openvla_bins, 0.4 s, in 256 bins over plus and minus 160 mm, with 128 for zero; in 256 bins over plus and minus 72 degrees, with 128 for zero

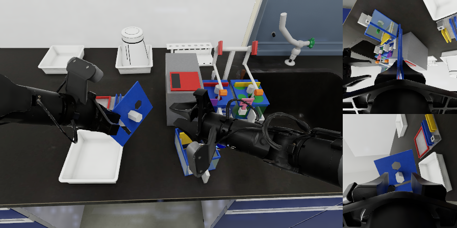R 15 3 453, -78 -25 57, 20 76 62, 39. L -130 8 447, 52 11 84, -76 -38 52, 4. Camera 604, 3 -66 -75

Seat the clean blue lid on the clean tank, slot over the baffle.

107 131 136 140 124 111 114 127 128 125 128 128 129 0
